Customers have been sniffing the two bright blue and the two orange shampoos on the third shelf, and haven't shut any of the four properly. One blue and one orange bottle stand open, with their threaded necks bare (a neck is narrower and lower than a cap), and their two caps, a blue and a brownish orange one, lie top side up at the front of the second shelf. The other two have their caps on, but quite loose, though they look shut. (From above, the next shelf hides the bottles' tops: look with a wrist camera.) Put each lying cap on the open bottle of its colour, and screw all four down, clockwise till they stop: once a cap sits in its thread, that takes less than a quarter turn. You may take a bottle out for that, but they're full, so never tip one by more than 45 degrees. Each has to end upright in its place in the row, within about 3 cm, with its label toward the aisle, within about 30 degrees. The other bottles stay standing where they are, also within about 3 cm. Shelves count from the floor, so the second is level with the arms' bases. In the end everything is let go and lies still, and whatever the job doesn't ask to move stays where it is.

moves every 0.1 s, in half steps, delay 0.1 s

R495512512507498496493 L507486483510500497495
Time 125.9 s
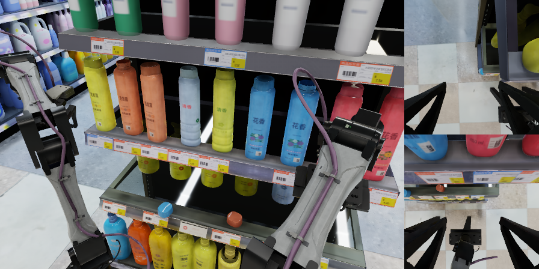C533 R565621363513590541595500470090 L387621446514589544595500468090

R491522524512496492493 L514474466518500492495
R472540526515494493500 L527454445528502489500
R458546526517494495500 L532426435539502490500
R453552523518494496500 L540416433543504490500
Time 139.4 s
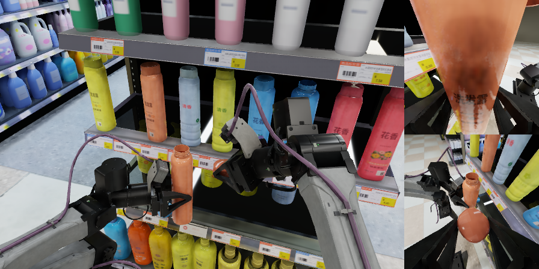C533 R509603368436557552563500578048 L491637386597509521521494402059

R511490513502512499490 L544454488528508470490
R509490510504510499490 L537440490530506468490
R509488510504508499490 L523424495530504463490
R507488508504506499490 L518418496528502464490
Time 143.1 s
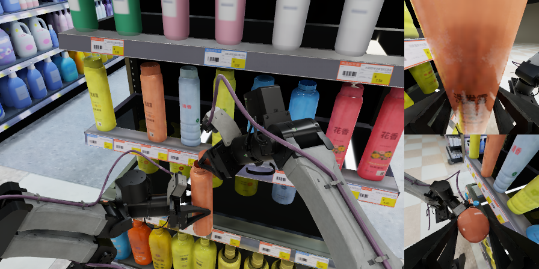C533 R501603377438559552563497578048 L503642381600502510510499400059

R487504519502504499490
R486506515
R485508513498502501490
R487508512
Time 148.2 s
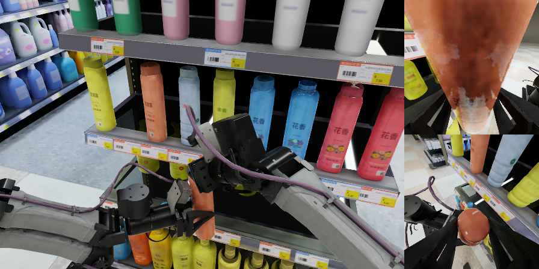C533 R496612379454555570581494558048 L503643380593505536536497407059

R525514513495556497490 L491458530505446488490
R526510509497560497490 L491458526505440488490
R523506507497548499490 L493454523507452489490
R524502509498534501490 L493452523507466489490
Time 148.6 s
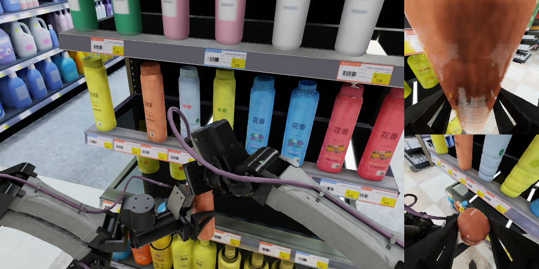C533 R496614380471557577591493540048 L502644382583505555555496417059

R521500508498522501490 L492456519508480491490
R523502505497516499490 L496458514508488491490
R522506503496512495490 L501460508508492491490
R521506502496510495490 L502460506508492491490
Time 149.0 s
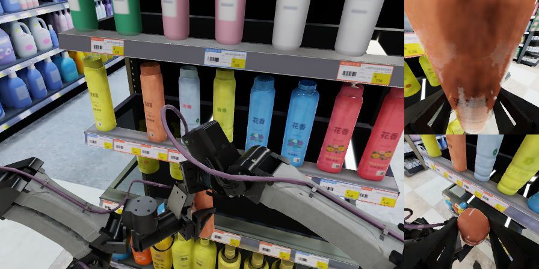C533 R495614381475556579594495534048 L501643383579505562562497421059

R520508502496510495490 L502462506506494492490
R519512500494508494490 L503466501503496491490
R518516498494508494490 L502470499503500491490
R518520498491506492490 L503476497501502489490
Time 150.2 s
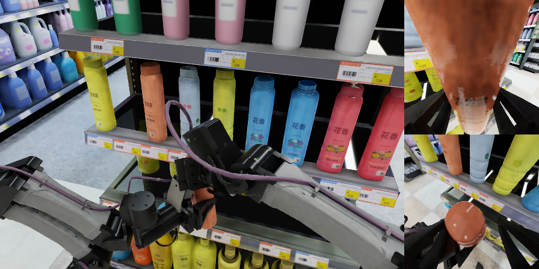C533 R497612381477555581596498528082 L502636384576498565564496424059

R507514496495498491500 L498518501
R505512494495496491500 L498516501
R505498494495496491500 L498518501
R505482494493494490500 L498516501
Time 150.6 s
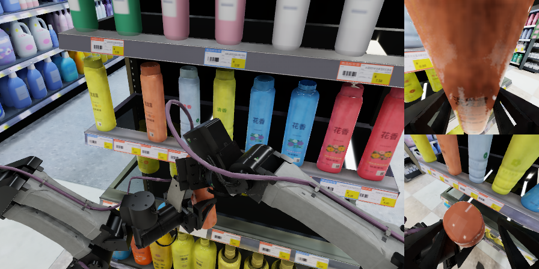C533 R498612381478555581596498528082 L502636384576498564564496424059

R501470496496484495500 L497530499499506511490
R496462495501474502500 L497542499499512515490
R494474494502466506500 L500542494499526515490
R495480491501460504500 L501544491499536517490
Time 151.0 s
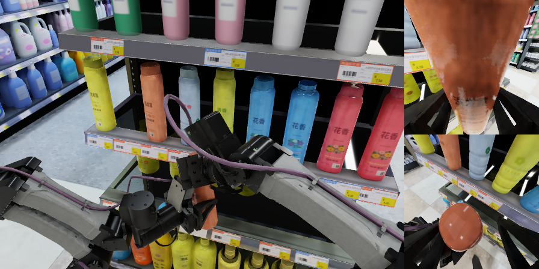C533 R499613381477561576594495532082 L502636383579497561561496421059

R493478492503458503500 L501538489499542515490
R494478489504456501500 L502532487497548511490
R493480490504456501500 L503518484498552507490
R490484488504456499500 L507508481499552503490
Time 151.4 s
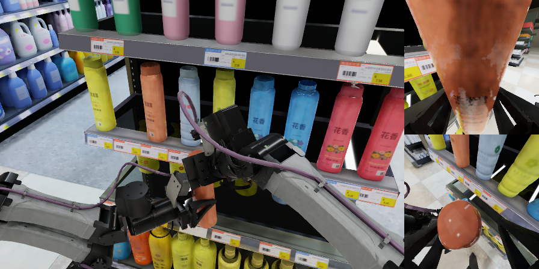C533 R499613382465564569588497547082 L503635383589497545545499411059

R489480491505464503500 L509512474497544503490
R486474494508464506500 L511516467497550505490
R480464498511462509500 L510516465498554507490
R480460502512458511500 L507520470499558509490
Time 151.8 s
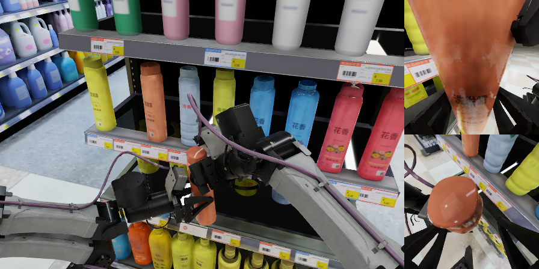C533 R501616380459569559581498559082 L503634384596495528528499404059

R480456502514456512500 L505518471499560509490
R475450502515454514500 L504518467497560509490
R473444500517454515500 L502518466496556508490
R471442501520462517500 L500516466495542506490
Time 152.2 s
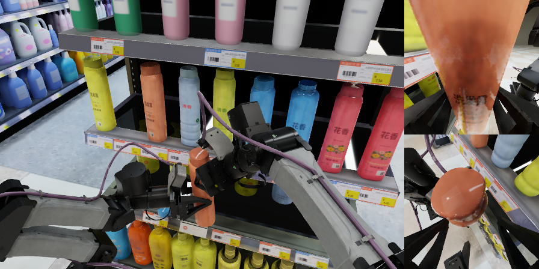C533 R503619380451573548572501570082 L503636384600499506506499400059

R471448503522464516500 L499518471494530506490
R474454504521468514500 L498520480492518509490
R478460509523470514500 L498526492488510510490
R479458513525474513500 L497532499487508512490
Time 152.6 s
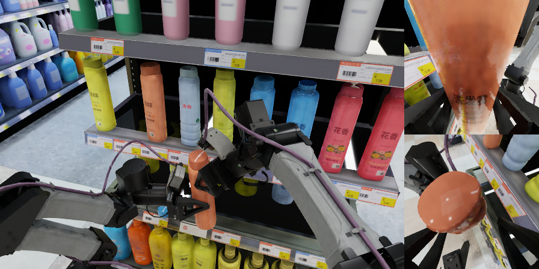C533 R502619379444572540562505578082 L503635380600497492492502400059

R481454514527478512500 L498536501485506513490
R481454514526482510500 L498534501485504513490
R483454514525486511500 L499532503485502513490
R483454514523490512500 L499532503485502513490
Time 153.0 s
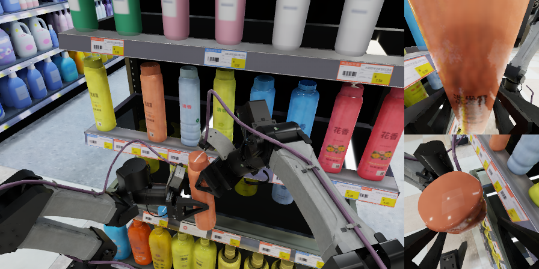C533 R502619379440571538556504583082 L503635379599497489489502401059

R485454513522492510500 L499532504485500513490
R486456515522492510500 L499532504483500514490
R486456515520494510500 L499532504485500513490
R490460514519496508500 L499530504485498513490
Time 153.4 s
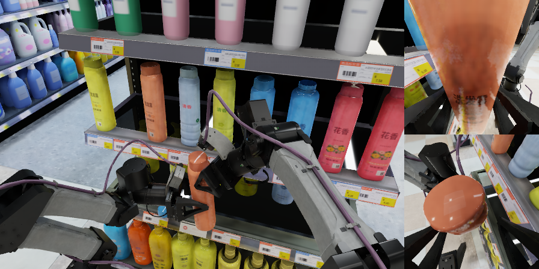C533 R501618379438569538554502584082 L503636379599498488488501401059

R493468511514498506500 L499526504487498512490
R495480506509500503500 L501520502490500509490
R499490503 L501510502495500504490
hold
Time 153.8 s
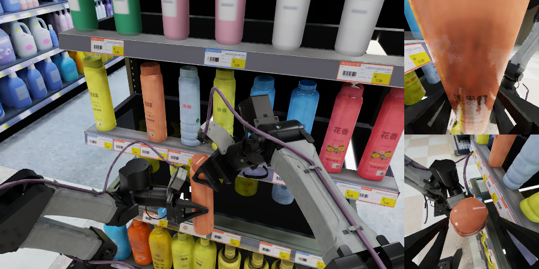C533 R500614381435564542553498585082 L503639380599502488488495401059

hold
R501504497 L500496500
R501504497 L500494500
R501504497 L500494500
R501504497 L499494498
R502504499 L499494498
R502506499 L499496498
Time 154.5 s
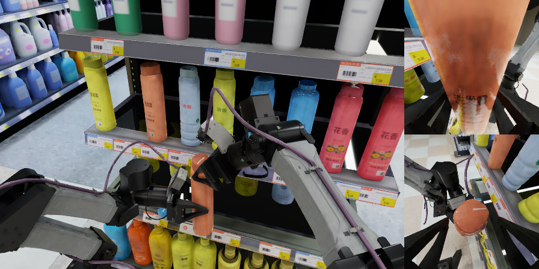C533 R500613381435563542553497585082 L503640380599503488488494401059

R502506499
R500504500
R502504499
R502506499
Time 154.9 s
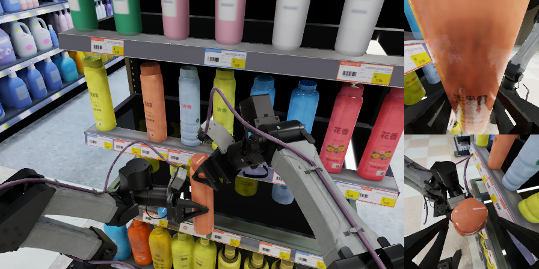C533 R500613381435563542553497585082 L503639380599502488488495401059

R502504499
R502504499
R502504499
R494496500
R487488500
R482478502
R479470507
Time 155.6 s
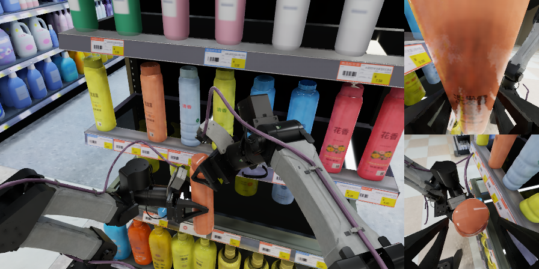C533 R499613381436564542553498585082 L503639380599502488488495401059

R485478507
R494490506
R499498504
R499498504
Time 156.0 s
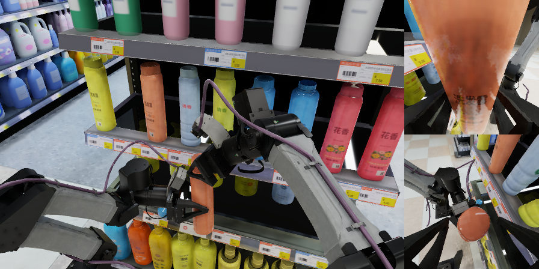C533 R497610381435564542553498585082 L503639380599502488488495401059

R497496505
R497496505
R497496503
R498496501
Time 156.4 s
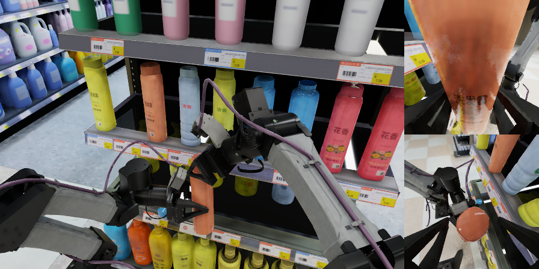C533 R497610381436564542554498584082 L503639380599502488488495401059

hold
hold
hold
hold
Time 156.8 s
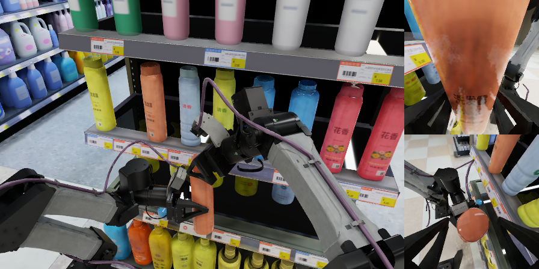C533 R497610381436564542553498584082 L503639380599502488488495401059

hold
R497494499500500500460
R496488499499500498460
R496492499500500500460
R498498501501498502460
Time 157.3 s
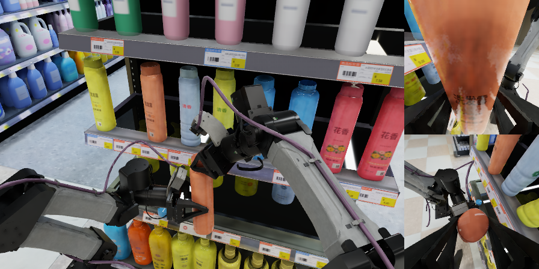C533 R496608381436564543554497584049 L503639380599502488488495401059

R497504499499498503460
R497504499499498503460
R499510503503508501490 L499514503495488506490
R498514507504520501490 L497528503493476511490
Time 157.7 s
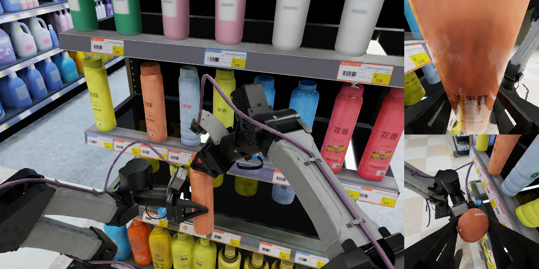C533 R496608381437564543554497584048 L503639380599502488488495401059

R500518506504526501490 L498524507492470509490
R502514508505528503490 L501518510494470508490
R504504513505528503490 L504512518494470508490
R503502516505528503490 L502508520495470506490
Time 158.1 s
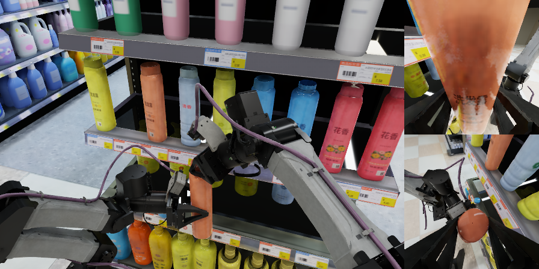C533 R496611380442565549562496578048 L502641378600504498498494400059

R500500515505526503490 L500506521495470506490
R502500512505524503490 L500506521497470505490
R501498510505524503490 L500504519497470503490
R501498510505524503490 L499502517499470503490
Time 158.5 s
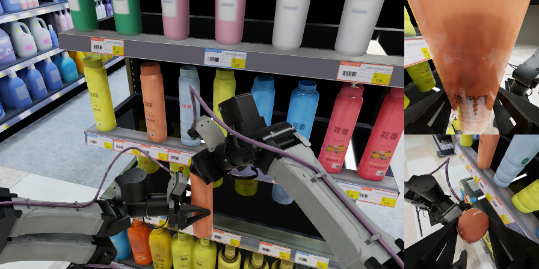C533 R497611381449565556571495570048 L503641379599504510510494401059

R501506510502524499490 L498502520499470503490
R502512512499526498490 L497502522499468503490
R504502511504532499490 L498488526498460501490
R506490511507540502490 L498474528499452498490
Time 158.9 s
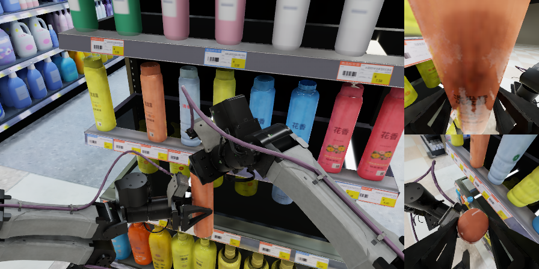C533 R497611381457566562579494561048 L503640380598505521521494403059

R506490511507546502490 L496470527501446496490
R506492513507554502490 L495466529500440494490
R505490515508548504490 L493466532500444494490
R505490517508542506490 L493464532502452493490
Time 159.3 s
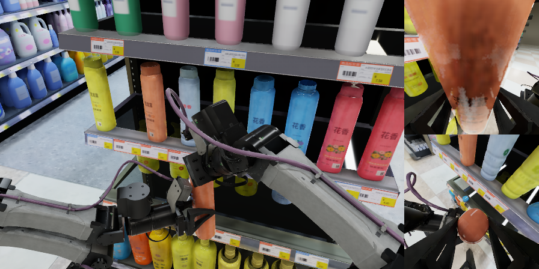C533 R496611380470566569588491546048 L503641379592506540540493409059

R507490517508536506490 L493464530505460494490
R506490513508532506490 L493466523505464494490
R504490511508528504490 L494470521505466496490
R507490510508528504490 L493470519503468497490
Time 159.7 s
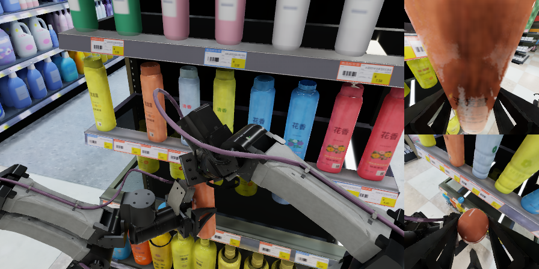C533 R496611380482566573594490532048 L503641381584507554554493416059

R508490512508530504490 L493472519503468497490
R508490512508530504490 L493472517503468497490
R500500500500500500490 L500500500500500500490
R500500500500500500490 L500500500500500500490
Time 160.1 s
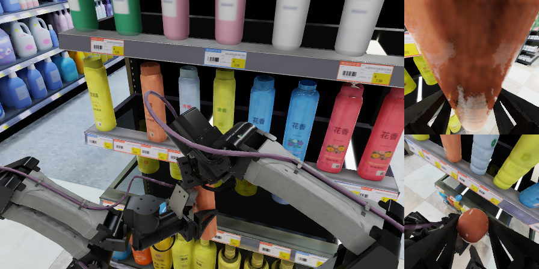C533 R496613379487568572595487528048 L503642380580508559559494420059

R497498503
hold
hold
R501498502502500499537
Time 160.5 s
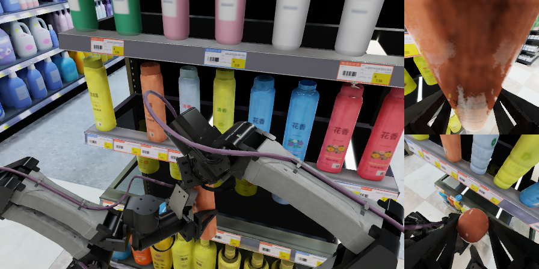C533 R496612379487568572595488528048 L503642380580508559559495420059

R501498502502500499537
R501500502502500499532
hold
hold
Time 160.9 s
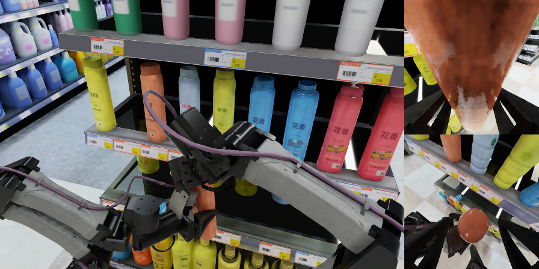C533 R496612379487568572595488528084 L503643380580509559559495420059

hold
hold
R514484479501500496500
R526466456500502494500
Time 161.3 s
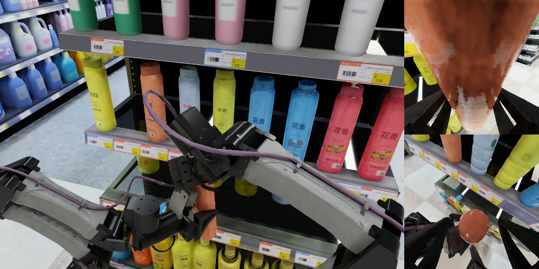C533 R496612379487568573595488528084 L503643380580509559559495420059

R530464457500502494500
R540452473513514502500 L486500509500494506490
R549456489523524505500 L474504517500490515490
R553462508530530507500 L450492526500486519490
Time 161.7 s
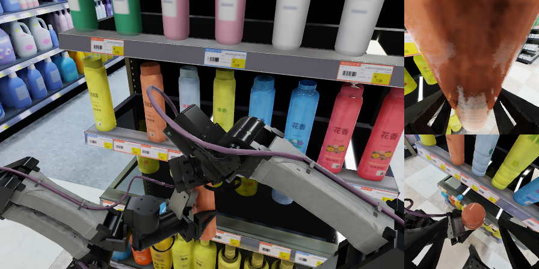C533 R497606373486565575595487529084 L502643380580510559560496420059

R561468527534534508500 L431476533500482521490
R554482531529530505500 L436472531501484516490
R546484534529528505500 L434466531500482515490
R541480535530526507500 L434472531501484516490
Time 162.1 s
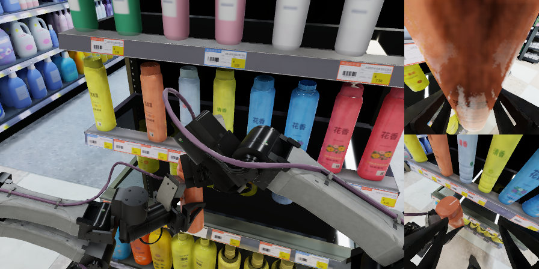C533 R504603375493554584598487517084 L494638383577512563564497423059

R541480537532526507500 L428468531501484516490
R532480528525520505500 L445476524500488515490
R531478526524518503500 L446464521501488510490
R532480528526518502500 L444458522501488508490
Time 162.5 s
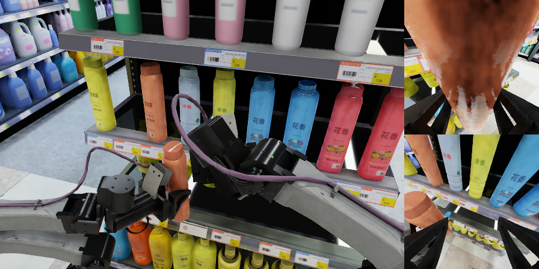C533 R509602379500543590599489505084 L484632388571514569570499428059

R541486531528522502500 L435452527500486506490
R533484523522518503500 L446456521499490503490
R531478524524518503500 L447452519499492503490
R534480527526518502500 L449454516499494503490
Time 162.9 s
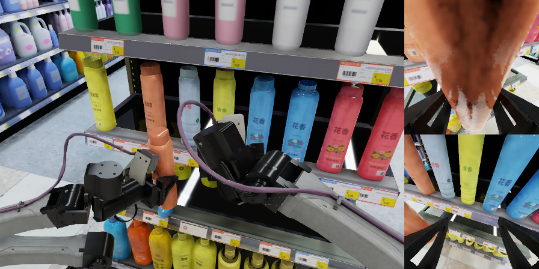C533 R514601382507533594599490496084 L476625393565514575576498435059

R541486529528522502500 L442448516501494502490
R551478534535526504500 L444440516502494499490
R553466540543528509500 L452438513502498499490
R554462539545528511500 L464444507502504499490
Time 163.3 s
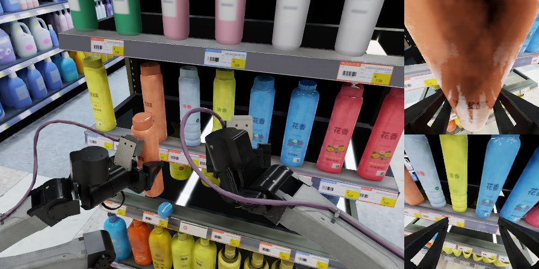C533 R521601387517521596598492484084 L465618398555515582583496445059

R550456539548526512500 L475450502503510501490
R531462526536516507500 L490456495503516501490
R519472515522510503500 L499458490503522501490
R511478507513504500500 L499452490504524501490
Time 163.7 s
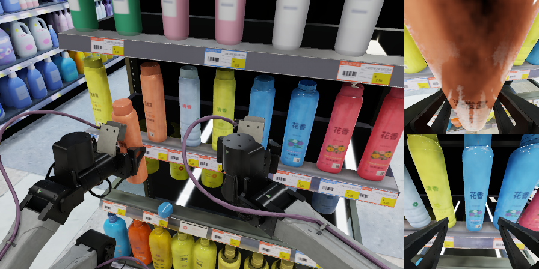C533 R528599392529505596596498471084 L453612404543516589590494457059

R510488505508504499500 L496444493507522502490
R508496506 L494434500512520505490
R503500503 L495430504515520508490
L488430510516516510490
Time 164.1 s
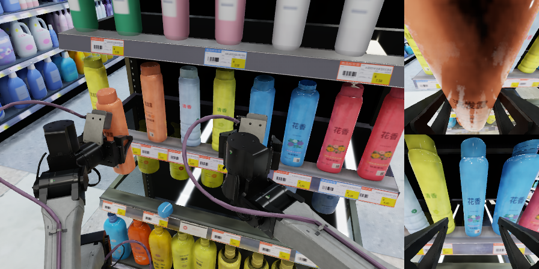C533 R529597393531501595595499469084 L444606407537516592593493464059

R501502504 L499446504514514510490
R501504504 L495450518514508510490
R501504502 L492452534512500511490
R499504503 L479446547512492511490
